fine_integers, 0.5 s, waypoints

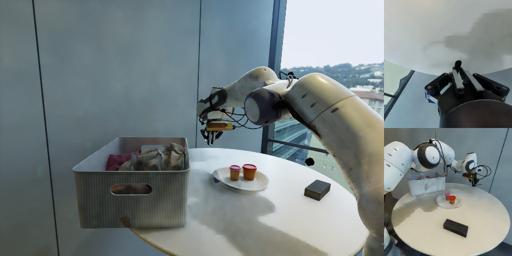R 789 -341 69, 32 -21 -92, 54 84 0, 18. Camera 35 477 339, 74 -65 -16, -66 -75 3
78943,-34087,6891,7694,26490,-1592,1828

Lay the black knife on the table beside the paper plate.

56958,-35174,7689,7522,26698,-1440,0
